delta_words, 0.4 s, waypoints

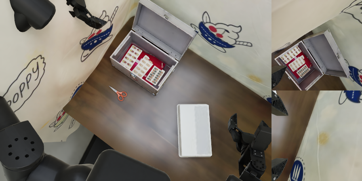R 430 889 76, 30 62 73, 95 -11 -29, 92. L -119 735 420, 52 84 14, 34 -5 -94, 82. Camera 1085, 0 98 20, 100 0 0

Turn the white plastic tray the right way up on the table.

R left 24 down 13 near 18 tipnear 3 cw 1 tipright 3 close 9 L right 45 down 6 near 24 tipnear 1 cw 4 close 8
